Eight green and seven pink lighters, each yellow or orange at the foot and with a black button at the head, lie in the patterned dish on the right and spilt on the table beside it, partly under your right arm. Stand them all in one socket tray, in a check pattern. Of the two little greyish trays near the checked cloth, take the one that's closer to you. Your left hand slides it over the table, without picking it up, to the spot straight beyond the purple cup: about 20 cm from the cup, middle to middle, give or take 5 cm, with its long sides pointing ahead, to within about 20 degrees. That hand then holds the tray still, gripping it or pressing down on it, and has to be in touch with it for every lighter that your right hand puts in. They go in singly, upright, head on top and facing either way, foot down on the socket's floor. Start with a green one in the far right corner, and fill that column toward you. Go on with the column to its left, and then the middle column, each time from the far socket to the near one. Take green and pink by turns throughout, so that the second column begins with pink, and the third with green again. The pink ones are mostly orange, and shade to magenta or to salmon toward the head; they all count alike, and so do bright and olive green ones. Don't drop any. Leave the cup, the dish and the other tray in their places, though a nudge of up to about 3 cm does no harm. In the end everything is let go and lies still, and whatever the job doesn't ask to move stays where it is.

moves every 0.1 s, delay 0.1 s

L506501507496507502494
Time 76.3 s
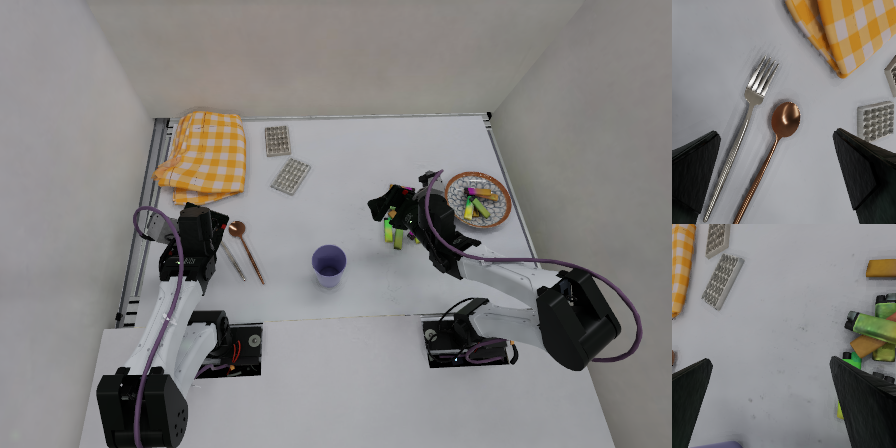C561 R535695372461534586581556515094 L420704354459560568542447573096

L511501514493514505494
L517500521491520507500
L519494528492524508500
L521486533495527508500
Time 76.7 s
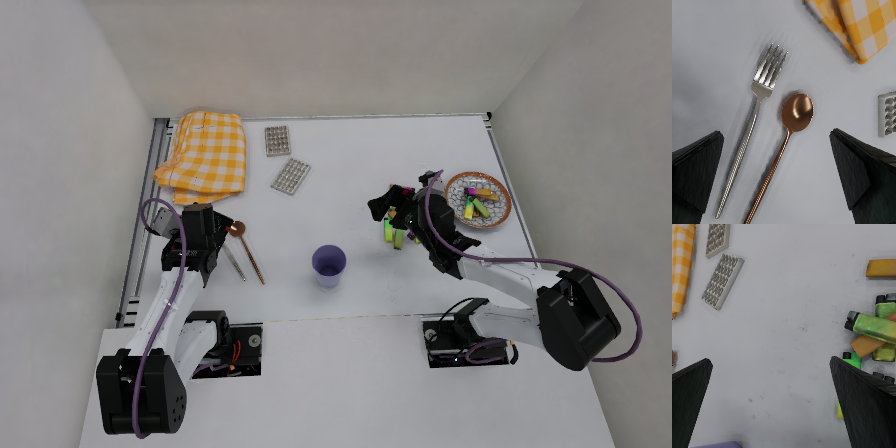C561 R535695372461534586581556515094 L422709355463568564550457575091

L523481536498529508500
L524482536498530509500
L525485535498530509500
L525486534498531508500
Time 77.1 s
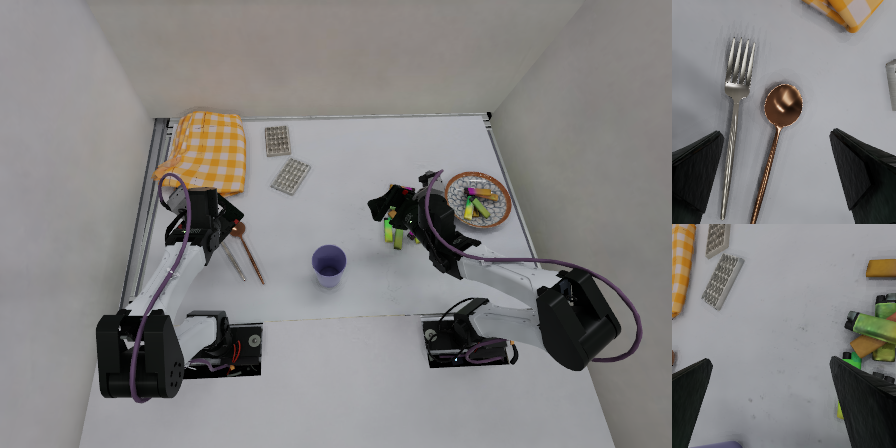C561 R535695372461534586581556515094 L427709362475573563569468564091

L524486534499531508500
L524485535500531508500
L525486534500531508500
L525486534501532507500
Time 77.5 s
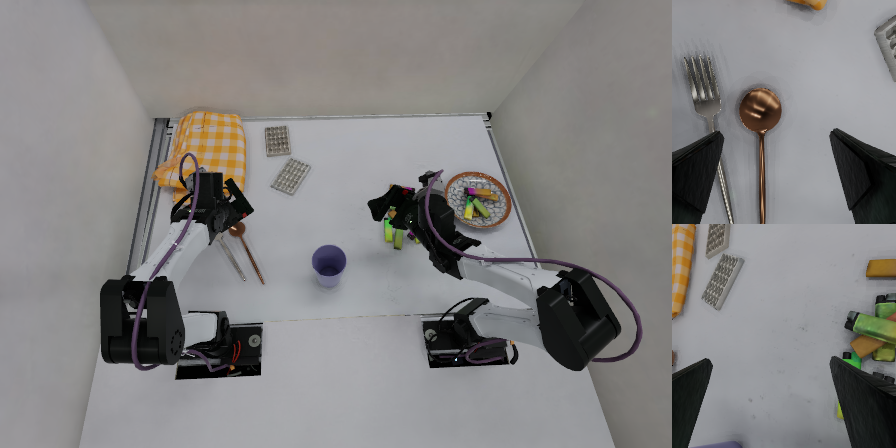C561 R535695372461534586581556515094 L432709369487577562586477546091

L525487533500532507500
L525488532500532506500
L525489530500532506500
L526491528500533506500
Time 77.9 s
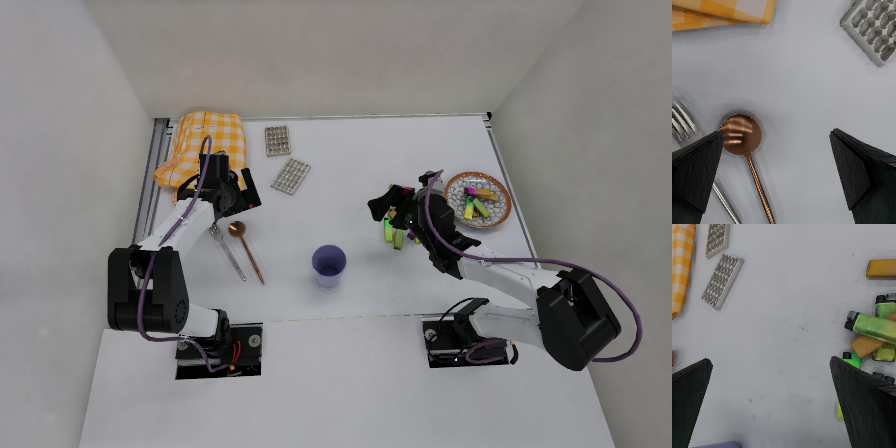C561 R535695372461534586581556515094 L437708379500579562596483523091

L526492526501533506500
L527492526501533505500
L527492526502533505500
L527492526502533504500
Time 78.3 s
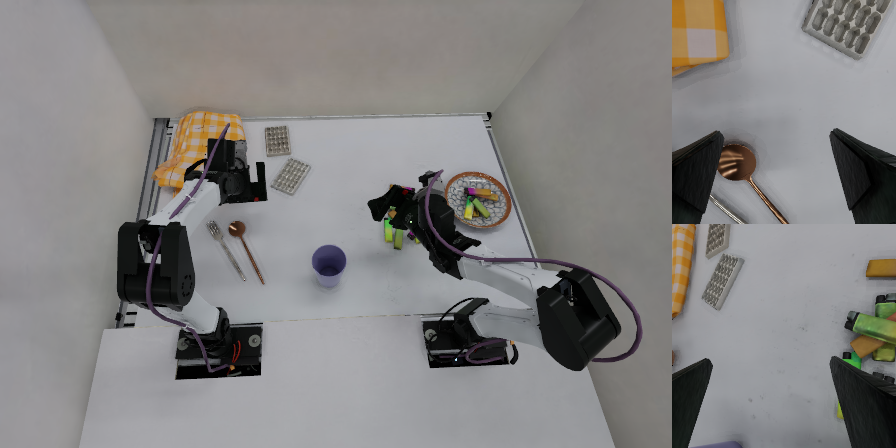C561 R535695372461534586581556515094 L442708386512581558599488496091

L527492526503534504500
L527493525503534503500
L528494524503534503500
L529495524504534502500
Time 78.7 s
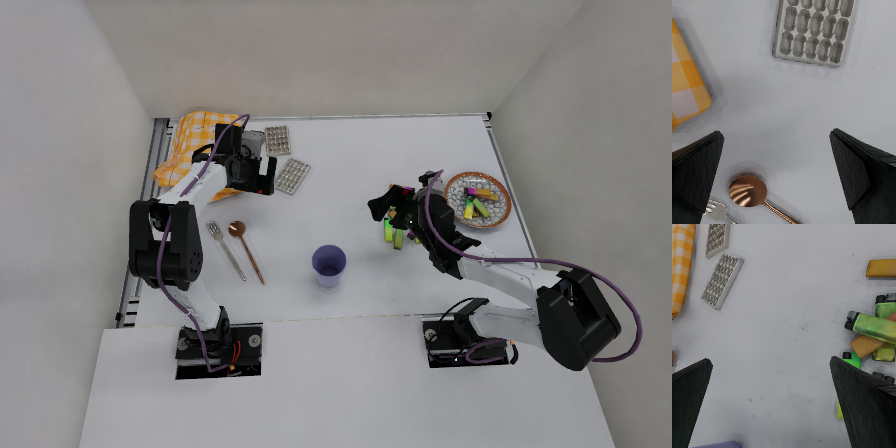C561 R535695372461534586581556515094 L448708395524582552595492469091

L529495523505534501500
L529496523505534500500
L529497523506534499500
L530499523507534499500
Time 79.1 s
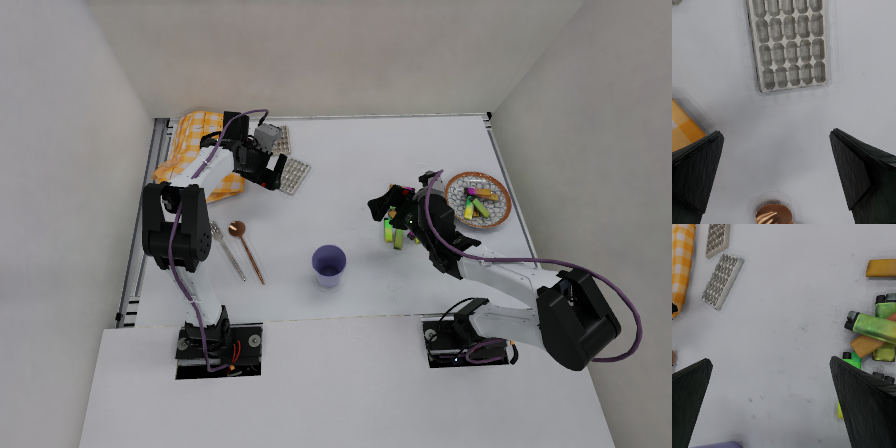C561 R535695372461534586581556515094 L453709403536581546583495444091

L530500521507534498500
L525498513505526498500
L523497512504520497500
L522496510503514497500
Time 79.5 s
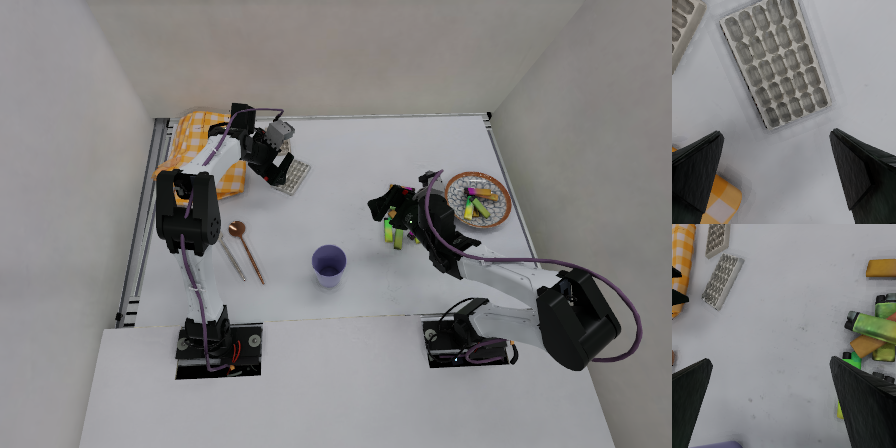C561 R535695372461534586581556515094 L458712409546580538566498425091

L522496512503511497500
L521497512503509497500
L519498509502507497500
L517496509502506497500
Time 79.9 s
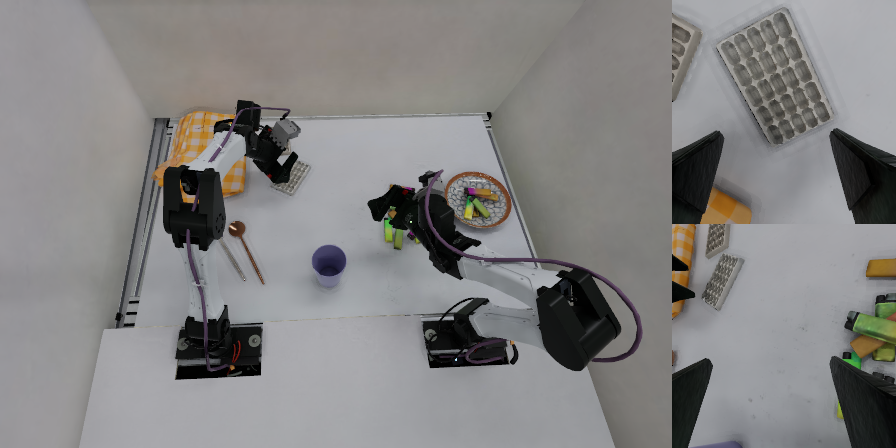C561 R535695372461534586581556515094 L462713413548580536561499421091

L516495509502506497500
L516495510502506497500
L516495509502506497500
L515495506502506497500
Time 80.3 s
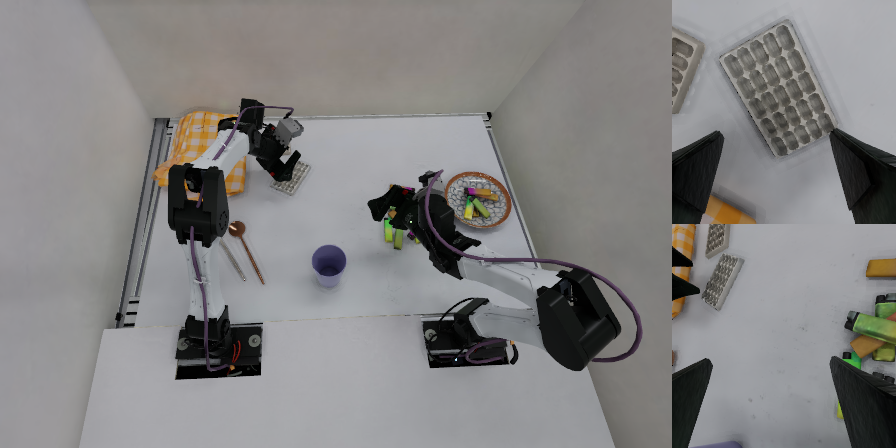C561 R535695372461534586581556515094 L463714415549580536560499420091

L513495503501505497500
L512493502501505497500
L511493502502505496500
L511493503502505496500
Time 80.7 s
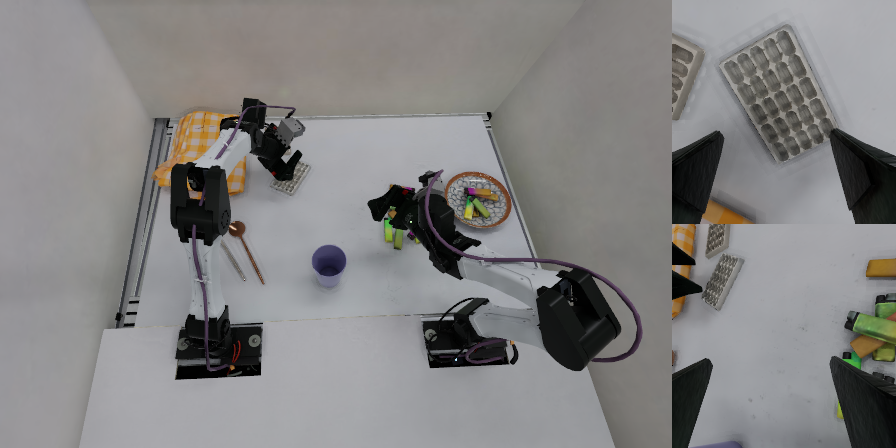C561 R535695372461534586581556515094 L464714416549580535559499420091

L511493502502505496500
L509494502502504497500
L507495502501503498500
L504498501
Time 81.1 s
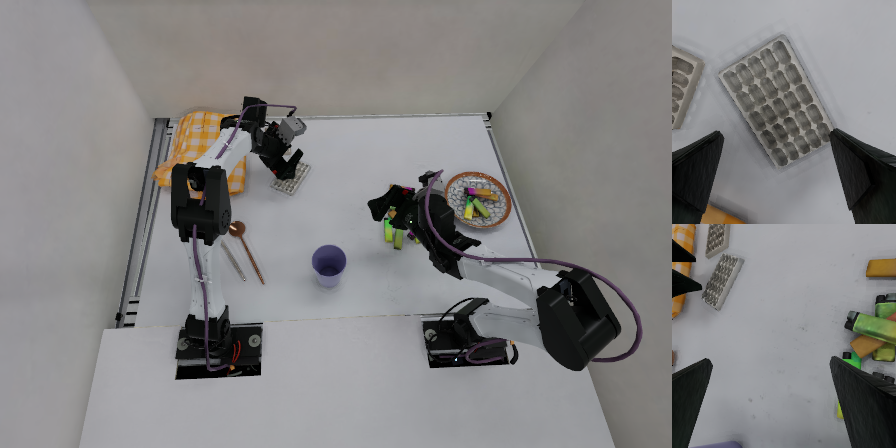C561 R535695372461534586581556515094 L466713416552578535557499418091

hold
hold
L499502498
L499501499
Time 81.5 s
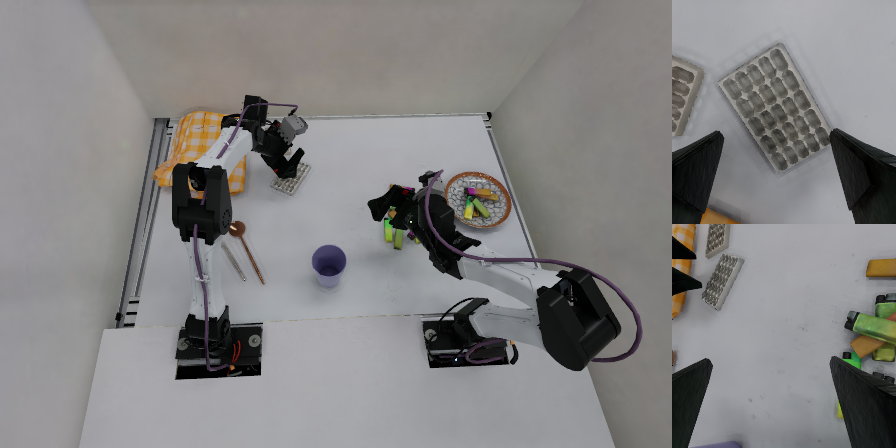C561 R535695372461534586581556515094 L467712417554577534555499417091

hold
hold
hold
hold
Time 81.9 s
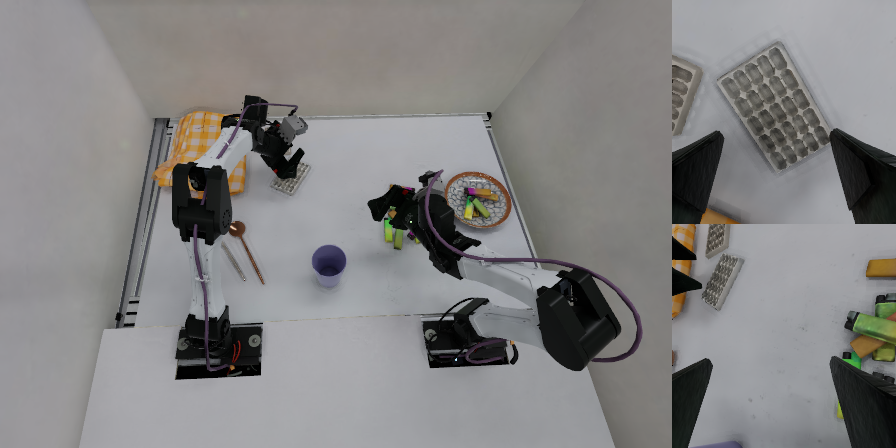C561 R535695372461534586581556515094 L467712417553577534555498417091

L502508502500500500475
L505516503500500500475
L507523505500501500482
L510526506
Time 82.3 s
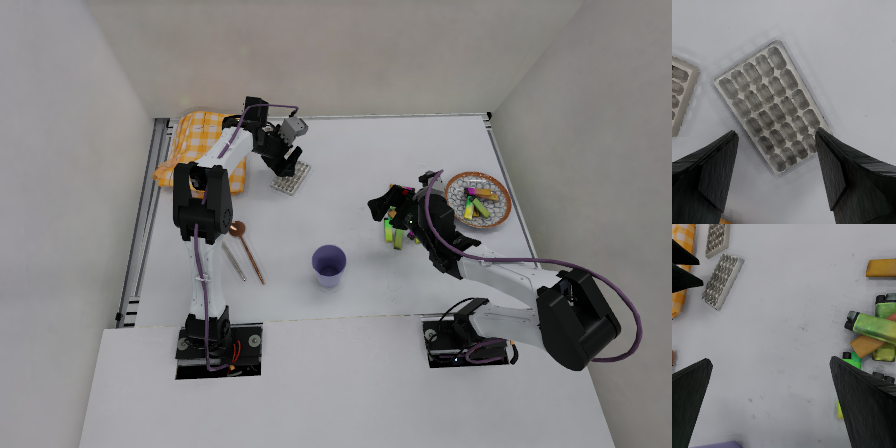C561 R535695372461534586581556515094 L467715417553578533555497417066

L508524506
L505519505
L502515503
L499514502
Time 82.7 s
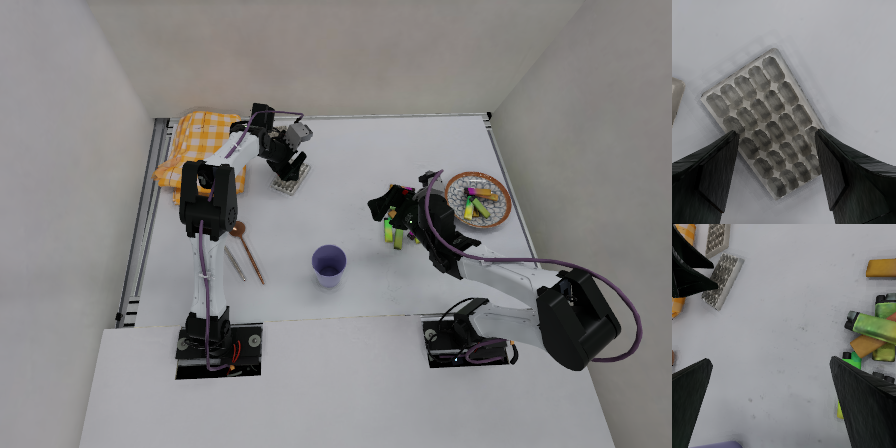C561 R535695372461534586581556515094 L470721418554578532554497416066

L499514501
L499514501
L499514500
L499514501
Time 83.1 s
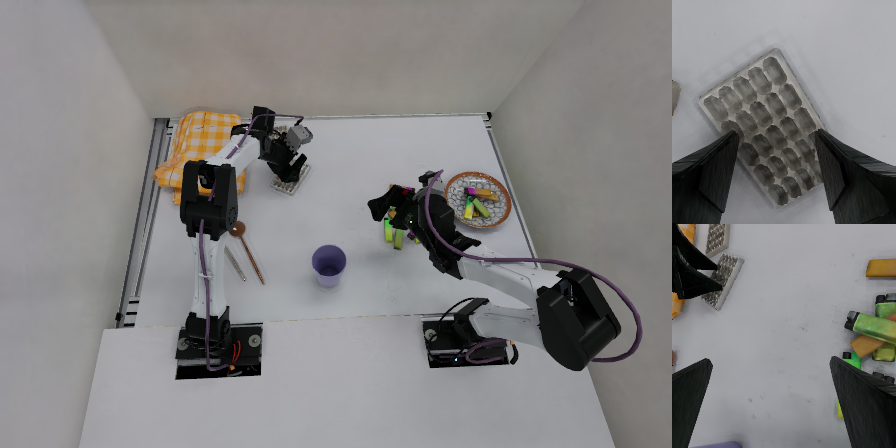C561 R535695372461534586581556515094 L470723418554578532554498416066

L503512495501497500500
L508511488500494501500
L513511479499491501500
L518510471498488502500
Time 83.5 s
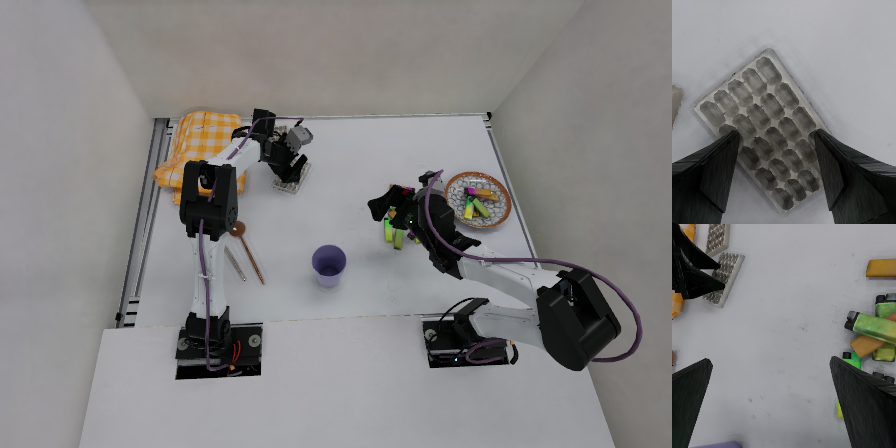C561 R535695372461534586581556515094 L471724419555576536555500416065

L521510464496486502500
L521509462495484502500
L520509461495482502500
L518509461495480501500
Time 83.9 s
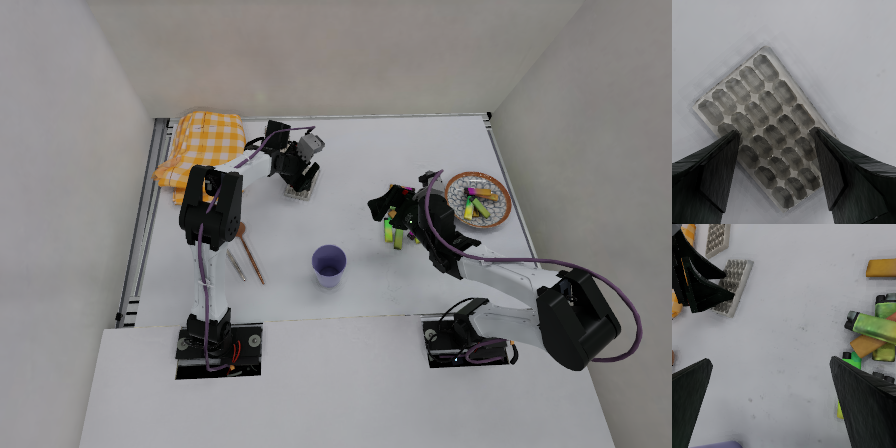C561 R535695372461534586581556515094 L480724411551575541561502421065

L518509460495479501500
L517509460495478501500
L516508462495478501500
L513508465495479501500
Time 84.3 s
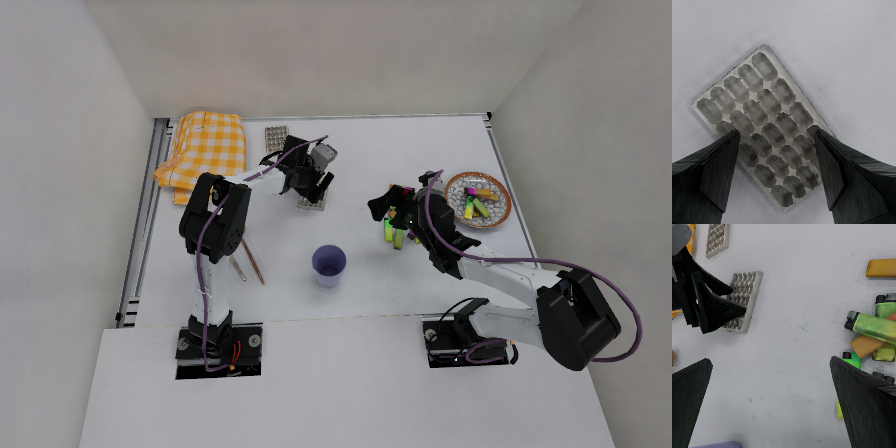C561 R535695372461534586581556515094 L489724401545575548571501430065

L506508472496482501500
L501508476496484502500
L498508478496485502500
L498508478496487502500
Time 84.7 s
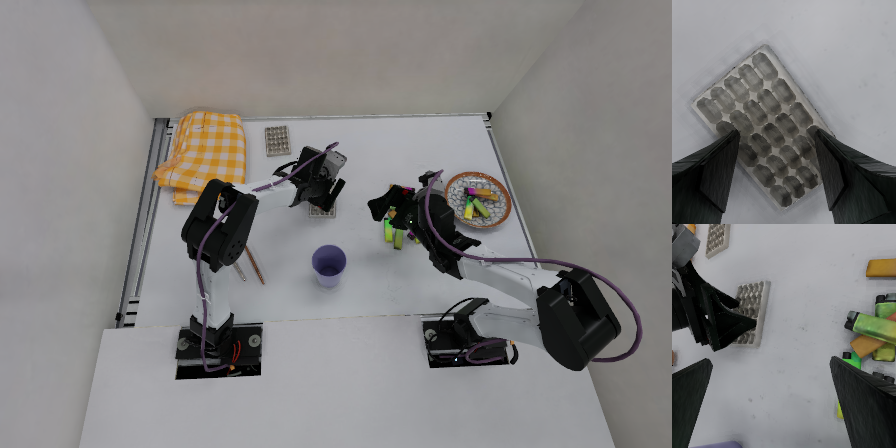C561 R535695372461534586581556515094 L495724395540575553579501439065

L498508478496489502500
L497508479496490502500
L496508480496491502500
L495508480496491502500
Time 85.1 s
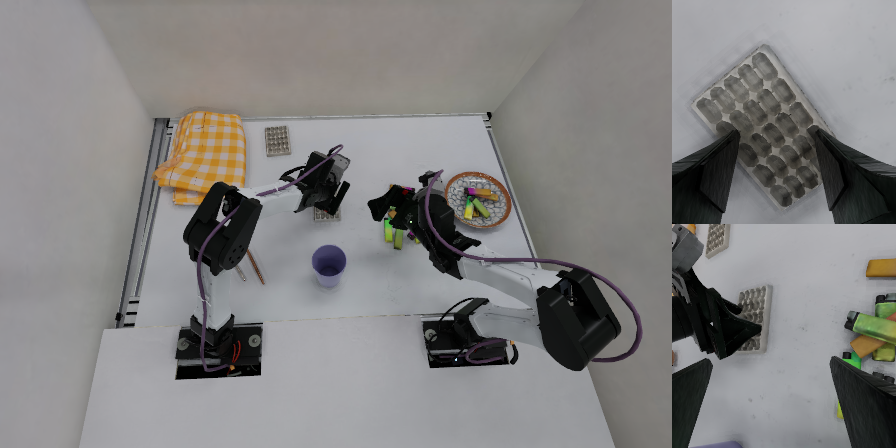C561 R535695372461534586581556515094 L498724392536575555583501445065

L495508480496492502500
L495508480496493502500
L493508483496494502500
L491508485496495502500
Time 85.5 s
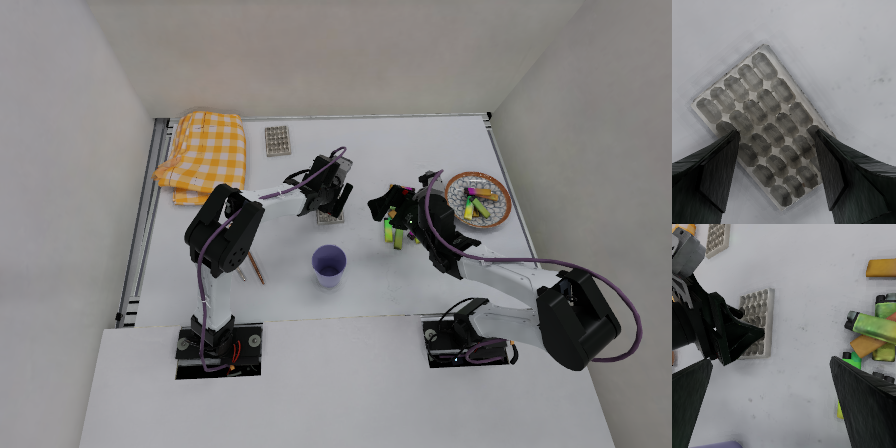C561 R535695372461534586581556515094 L499724390534575557585501448065

L490508486496495502500
L490508487496496502500
L490508487496496502500
L490508487496496502500
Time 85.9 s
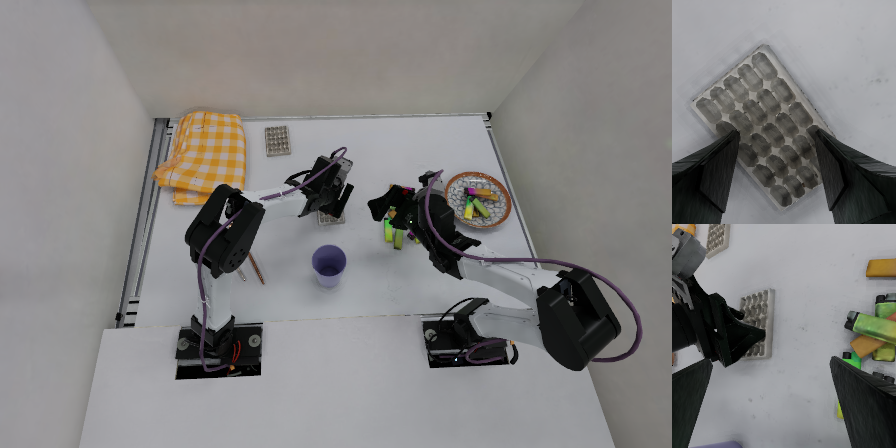C561 R535695372461534586581556515094 L500724390533575557586501449065

L490508488497497502500
L491508491497497502500
L493508494497498502500
L495507496497499502500
